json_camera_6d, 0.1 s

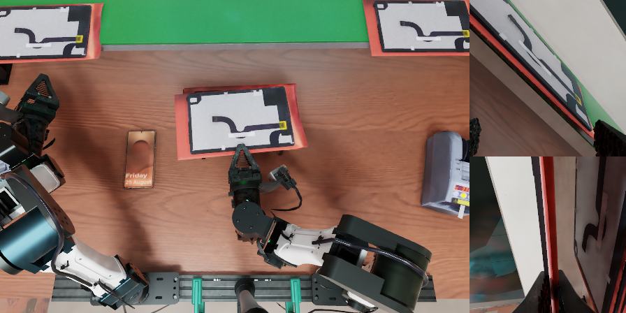R 13 -14 771, -11 -93 36, -1 37 93, 7. L -448 -160 802, -4 -93 36, 68 -29 -68, 76. Camera 910, 0 -33 -94
{"right": {"position": [0.013, -0.014, 0.771], "rotation": [0.994, -0.096, 0.053, -0.014, 0.366, 0.930], "gripper": 0.007}, "left": {"position": [-0.448, -0.160, 0.802], "rotation": [-0.736, -0.220, -0.641, 0.676, -0.289, -0.678], "gripper": 0.076}}

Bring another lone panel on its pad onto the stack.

{"right": {"position": [0.020, -0.009, 0.787], "rotation": [0.998, -0.062, -0.004, 0.028, 0.390, 0.920], "gripper": 0.000}, "left": {"position": [-0.463, -0.175, 0.800], "rotation": [-0.772, -0.191, -0.607, 0.635, -0.281, -0.719], "gripper": 0.074}}
